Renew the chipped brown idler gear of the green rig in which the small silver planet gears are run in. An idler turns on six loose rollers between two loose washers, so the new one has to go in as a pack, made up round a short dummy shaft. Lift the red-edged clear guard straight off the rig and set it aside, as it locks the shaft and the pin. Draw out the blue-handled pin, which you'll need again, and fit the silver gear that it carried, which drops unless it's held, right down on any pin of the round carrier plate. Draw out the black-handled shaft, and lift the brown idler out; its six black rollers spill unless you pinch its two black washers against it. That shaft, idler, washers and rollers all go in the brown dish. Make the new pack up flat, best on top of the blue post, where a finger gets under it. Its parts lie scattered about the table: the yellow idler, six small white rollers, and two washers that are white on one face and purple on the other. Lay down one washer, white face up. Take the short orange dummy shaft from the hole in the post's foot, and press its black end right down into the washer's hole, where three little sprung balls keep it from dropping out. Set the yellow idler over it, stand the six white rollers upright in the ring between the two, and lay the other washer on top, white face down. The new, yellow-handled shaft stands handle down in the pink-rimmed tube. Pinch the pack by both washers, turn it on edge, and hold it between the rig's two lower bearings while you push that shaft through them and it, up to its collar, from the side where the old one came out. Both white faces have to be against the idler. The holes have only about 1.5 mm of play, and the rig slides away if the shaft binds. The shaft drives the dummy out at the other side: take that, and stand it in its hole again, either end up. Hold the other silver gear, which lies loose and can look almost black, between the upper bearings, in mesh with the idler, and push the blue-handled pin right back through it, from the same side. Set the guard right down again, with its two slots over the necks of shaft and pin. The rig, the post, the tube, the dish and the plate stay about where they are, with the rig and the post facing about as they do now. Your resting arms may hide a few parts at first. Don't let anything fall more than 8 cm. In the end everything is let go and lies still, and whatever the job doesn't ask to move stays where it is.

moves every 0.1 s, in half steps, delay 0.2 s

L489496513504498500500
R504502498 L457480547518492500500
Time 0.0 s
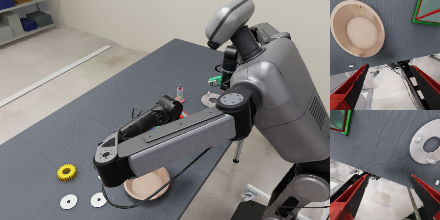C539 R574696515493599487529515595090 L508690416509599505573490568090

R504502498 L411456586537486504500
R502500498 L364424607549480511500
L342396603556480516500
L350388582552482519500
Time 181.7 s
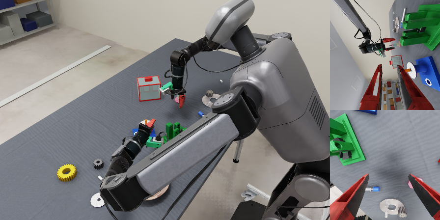C539 R524705527500599490465509593089 L486689462545506589484599501029

R639500558506520477500
R588500531504512485500
R539502512501504494500
R510502499
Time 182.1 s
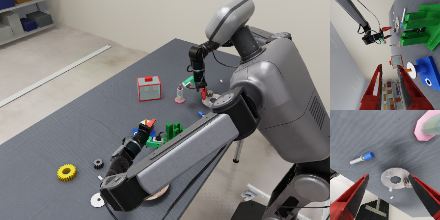C539 R552705540515599494480509598089 L486689462545506589484599501029

R502504496
R502504496
R502504496
R500504496
R500502498
hold
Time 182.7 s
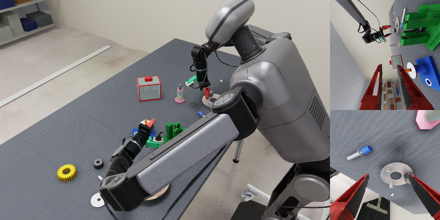C539 R553705540515599494481509598089 L486689462545506589484599501029

hold
R519510510500506498500
R577532540501520488500
R653554576505536475500
R715560598511546467500
R745544595514548462500
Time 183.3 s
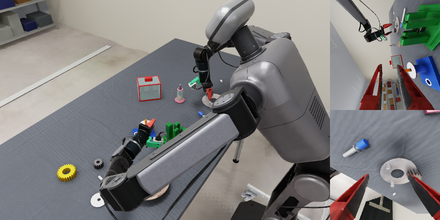C539 R562709543520598492488511599089 L486689462545506589484599501029

R729522576514542464500
R660504549512526477500
R575498524507512489500
R519498508
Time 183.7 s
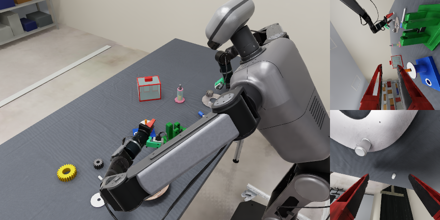C539 R603717558539592491518503598089 L486689462545506589484599501029

hold
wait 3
L492502503496496496500
L465508512489486489500
L426514520480472482500
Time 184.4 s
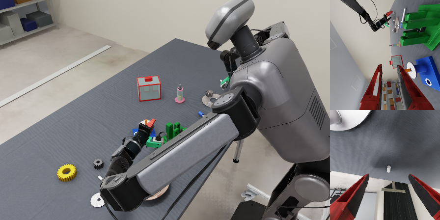C539 R609717560541591491521500598089 L486690462545507589485599500029

L388522524473460473500
L355526521468448463500
L330532512465436455500
L316536495466428447500
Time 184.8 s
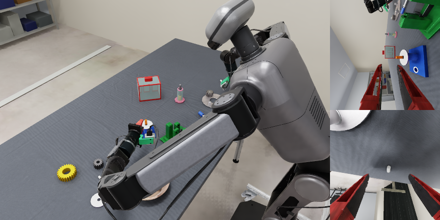C539 R609717560541591491521500598089 L470694466526516595505598483029

L310540474468422441500
L314542451469416437500
L326538432475412434500
L346532418479410434500
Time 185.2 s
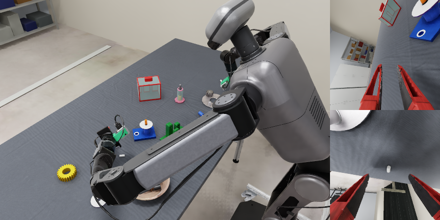C539 R609717560541591491521500598089 L429706461481542589563574478029

L372528407483410435500
L402520406490414439500
L428516409492420443500
L451510419494428446500
